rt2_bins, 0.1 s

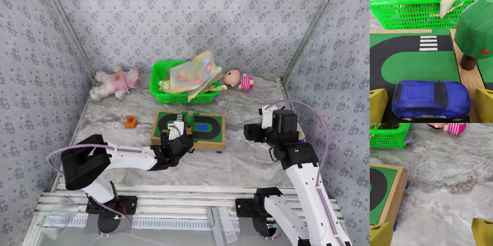R 253 -272 225, 76 8 -64, 11 -99 1, 70. L 290 42 105, 90 -7 -44, -9 -100 -1, 82. Camera -171 -8 869, 56 2 -83, 3 -100 -1

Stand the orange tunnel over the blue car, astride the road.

0 128 128 128 128 128 128 64 122 129 136 129 128 128 29
